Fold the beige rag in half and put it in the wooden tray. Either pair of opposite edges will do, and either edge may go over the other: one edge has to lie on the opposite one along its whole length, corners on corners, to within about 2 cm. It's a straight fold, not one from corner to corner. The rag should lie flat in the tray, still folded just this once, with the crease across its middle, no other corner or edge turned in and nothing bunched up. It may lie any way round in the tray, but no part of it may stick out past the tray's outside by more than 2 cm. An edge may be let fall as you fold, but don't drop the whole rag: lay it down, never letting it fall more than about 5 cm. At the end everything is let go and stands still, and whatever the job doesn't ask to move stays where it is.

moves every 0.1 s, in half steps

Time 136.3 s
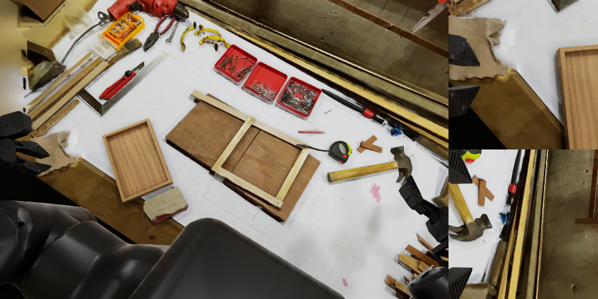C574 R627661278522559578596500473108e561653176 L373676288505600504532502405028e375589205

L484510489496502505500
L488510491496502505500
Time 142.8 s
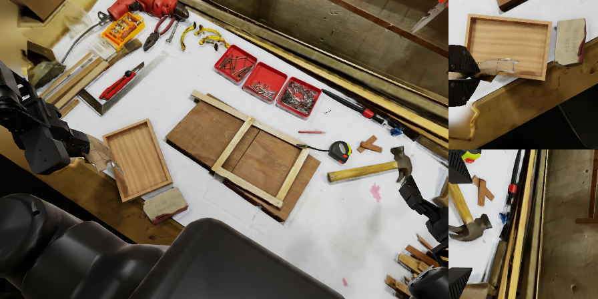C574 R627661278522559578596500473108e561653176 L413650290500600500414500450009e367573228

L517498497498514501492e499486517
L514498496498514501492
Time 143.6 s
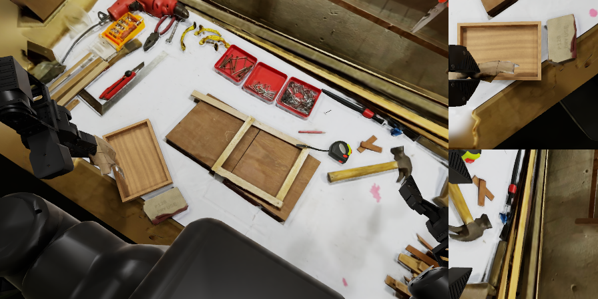C574 R627661278522559578596500473108e561653176 L417650289500600500409500459009e366572232

hold
hold
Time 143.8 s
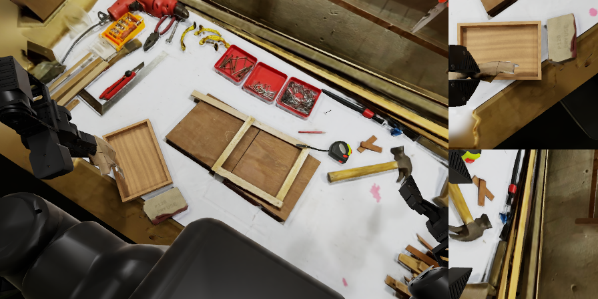C574 R627661278522559578596500473108e561653176 L417650289499600500408499460009e366572232

L494518494
L488538488
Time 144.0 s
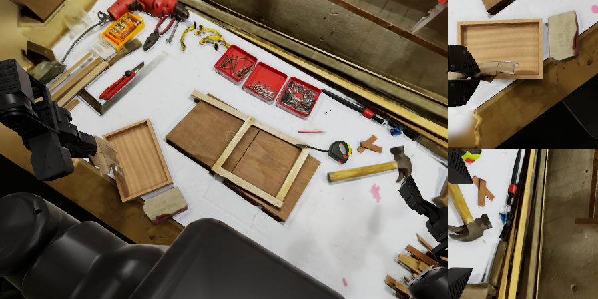C574 R627661278522559578596500473108e561653176 L416652289499600501408499461009e366572232

L504540491
L521534499
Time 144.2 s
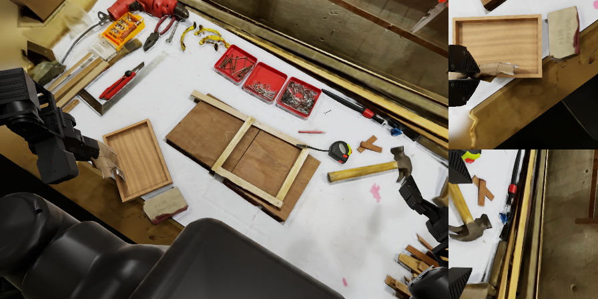C574 R627661278522559578596500473108e561653176 L417656289499600501408499460009e366573233

L536528509
L544526515
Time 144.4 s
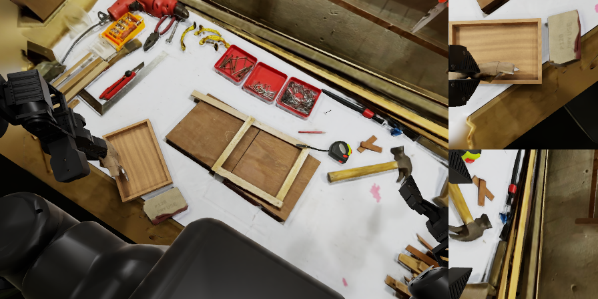C574 R627661278522559578596500473108e561653176 L420659290499600500408499460009e365574238

L548530518
L545532517
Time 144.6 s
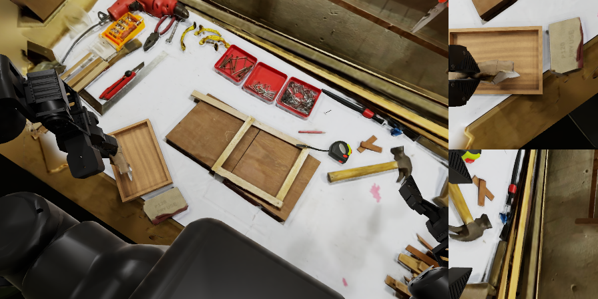C574 R627661278522559578596500473108e561653176 L424661292499600501408499460009e365575243

L543538513
L541542513
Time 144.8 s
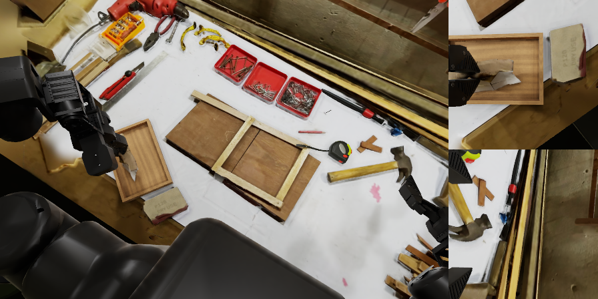C574 R627661278522559578596500473108e561653176 L430666295499600501408499460009e365578252

L537548510
L532550511
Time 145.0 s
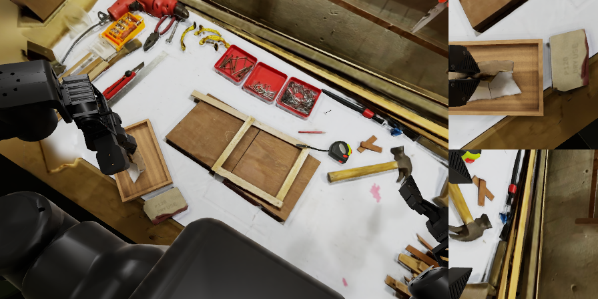C574 R627661278522559578596500473108e561653176 L434671296499600501408500461009e366579258

L520552506
L511554503
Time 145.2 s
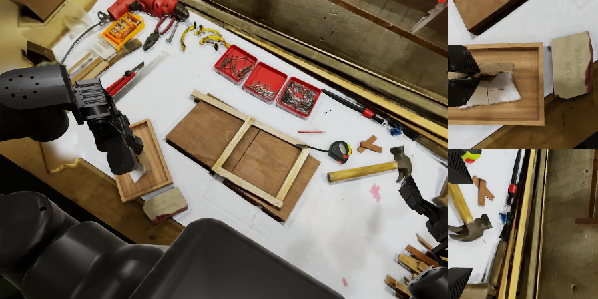C574 R627661278522559578596500473108e561653176 L436675297499600501408500461009e367581262

L483532492
L460506480
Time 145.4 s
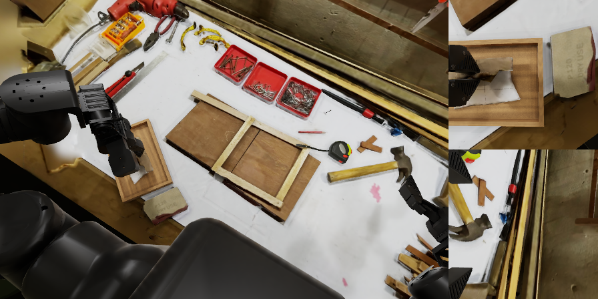C574 R627661278522559578596500473108e561653176 L434679296499600500408499461009e367581262

L451504481e486490438
L455510480e490494445
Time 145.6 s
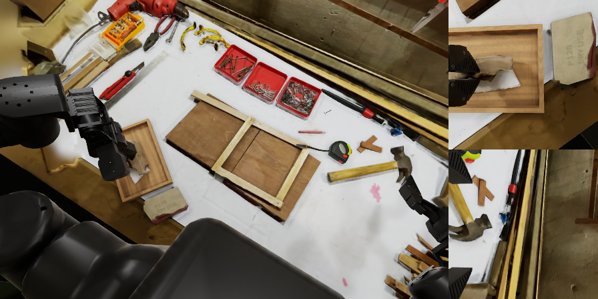C574 R627661278522559578596500473108e561653176 L429679293499600500408499461009e366579256

L474508488
L477510493
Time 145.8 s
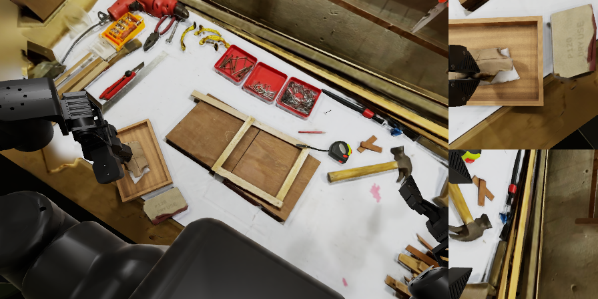C574 R627661278522559578596500473108e561653176 L426680292499600500408499461009e365579253

L474514492
L472514489
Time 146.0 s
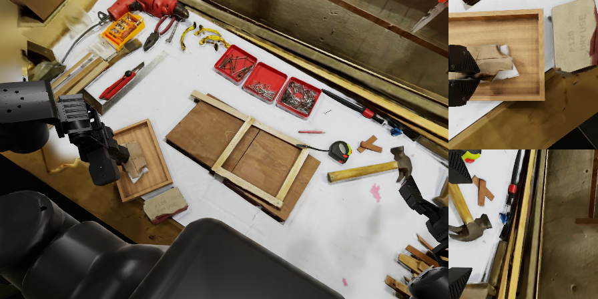C574 R627661278522559578596500473108e561653176 L424681291499600500408499461009e365578251

L483510492
L491512496
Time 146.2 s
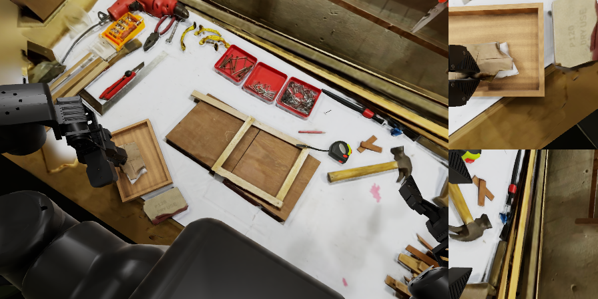C574 R627661278522559578596500473108e561653176 L423682291499600500408499461009e365577250

L495514499
L497516499
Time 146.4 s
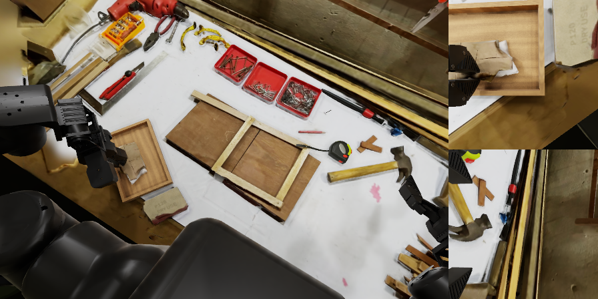C574 R627661278522559578596500473108e561653176 L422684291499600500408499461009e365578251

L500516500
L498516501
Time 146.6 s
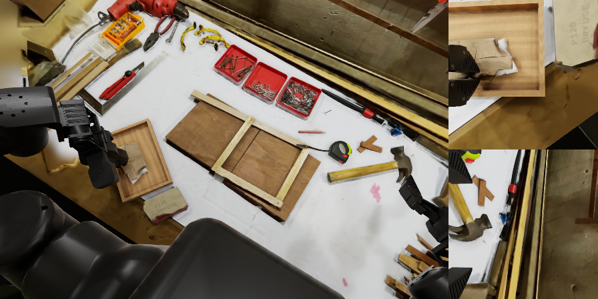C574 R627661278522559578596500473108e561653176 L422685291499600500408499461009e365578251

L497514499
L497508499
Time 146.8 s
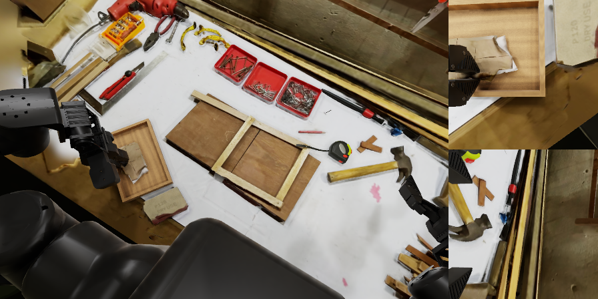C574 R627661278522559578596500473108e561653176 L422686290499600500408499461009e365578252

hold
hold
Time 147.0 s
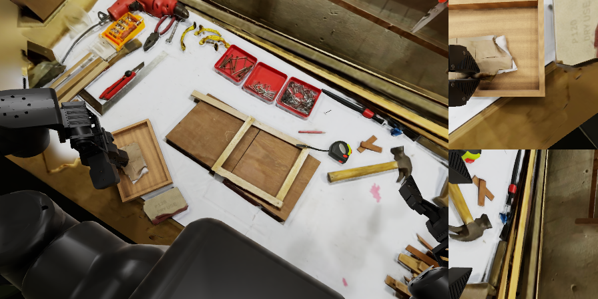C574 R627661278522559578596500473108e561653176 L422686290499600500408499461009e365578252

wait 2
L498500501500498500520
L500500500500498500520
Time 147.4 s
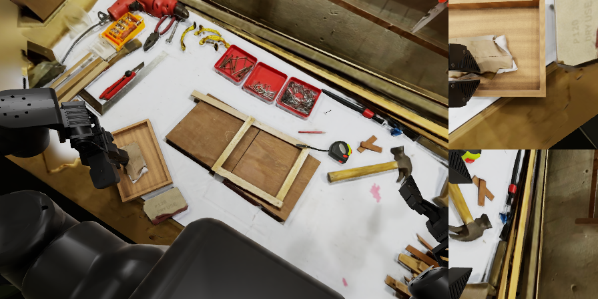C574 R627661278522559578596500473108e561653176 L422686291499600500408499460016e365578252

L500500500500498500516
L500500500500500500506
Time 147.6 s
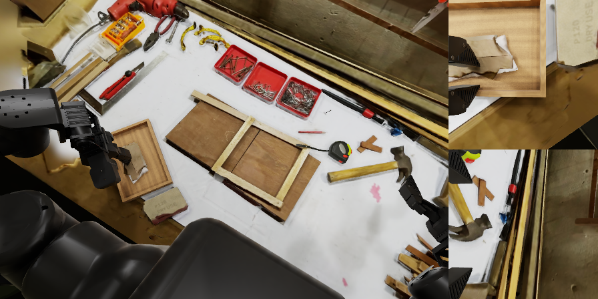C574 R627661278522559578596500473108e561653176 L422686291499600500409499460026e365578252

hold
hold
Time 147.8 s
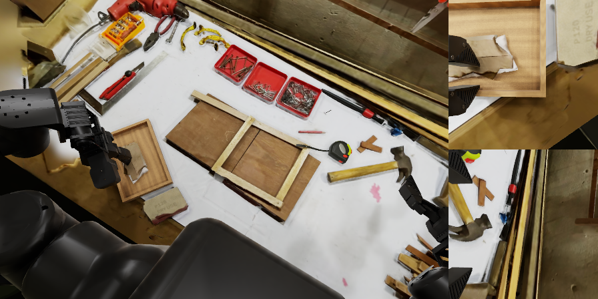C574 R627661278522559578596500473108e561653176 L422686291499600500409499460027e365578252

hold
hold
L502462499500500500534
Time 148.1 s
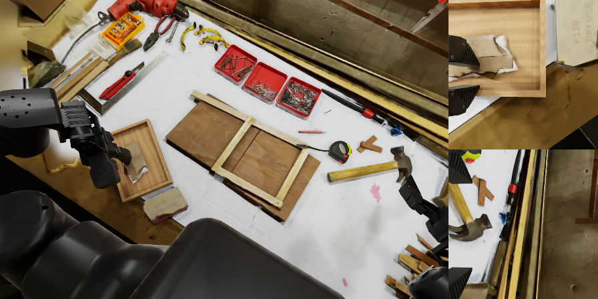C574 R627661278522559578596500473108e561653176 L422685290499600499409499459031e365578251

L502424499500500500534
L502408508503500498540
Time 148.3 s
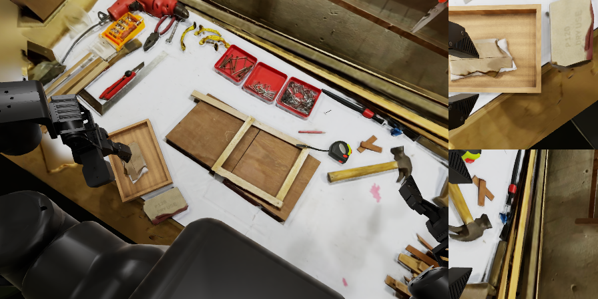C574 R627661278522559578596500473108e561653176 L422679289499600498409498459052e365577248

L502408511504500500540
L501446509503502501532
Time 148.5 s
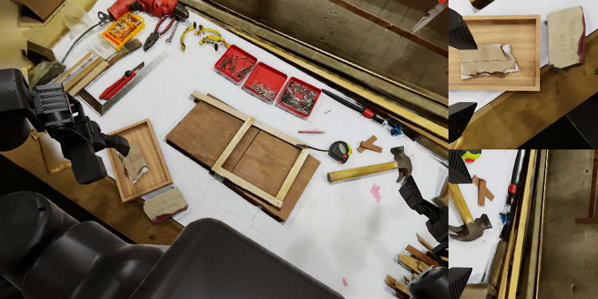C574 R627661278522559578596500473108e561653176 L422669290499600499409499459080e365575243

L502484508503502501520
L499500503501500502508
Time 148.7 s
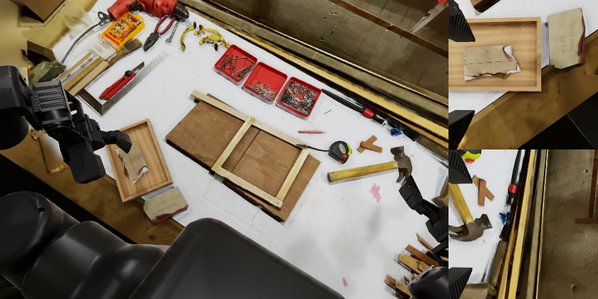C574 R627661278522559578596500473108e561653176 L422668290499600500409499460093e365575242

hold
hold
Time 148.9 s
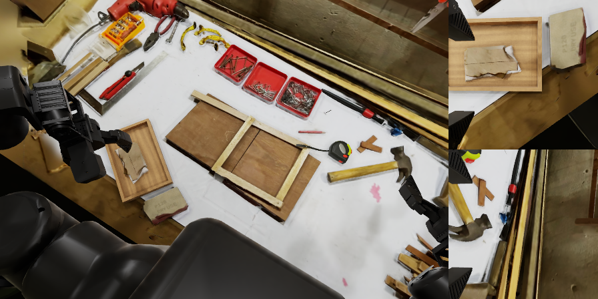C574 R627661278522559578596500473108e561653176 L422668291499600500409499460094e365575243

hold
hold
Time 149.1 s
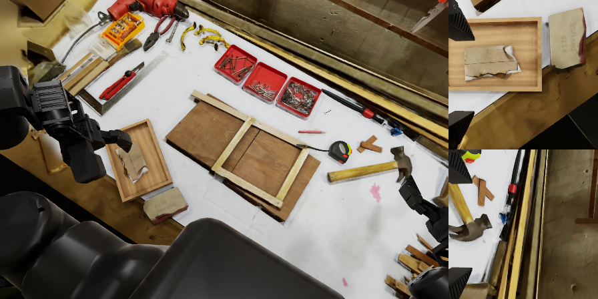C574 R627661278522559578596500473108e561653176 L422668291499600500409499460094e365575243

hold
hold
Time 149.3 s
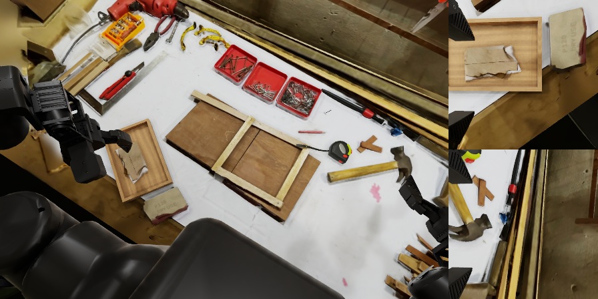C574 R627661278522559578596500473108e561653176 L422668291499600500409499460094e365575243

hold
hold
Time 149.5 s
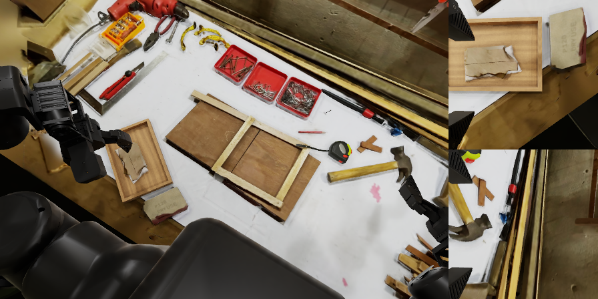C574 R627661278522559578596500473108e561653176 L422668291499600500409499460094e365575243

hold
hold
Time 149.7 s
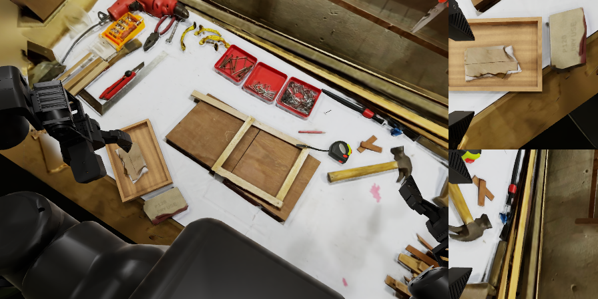C574 R627661278522559578596500473108e561653176 L422668291499600500409499460094e365575243

hold
hold
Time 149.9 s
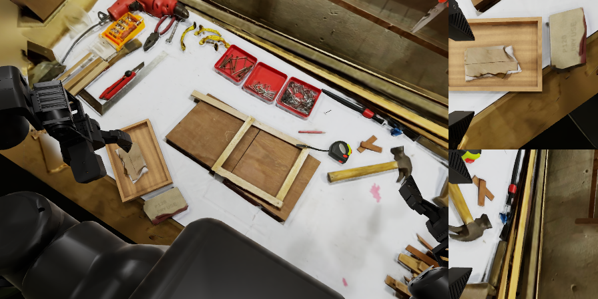C574 R627661278522559578596500473108e561653176 L422668291499600500409499460094e365575243

done
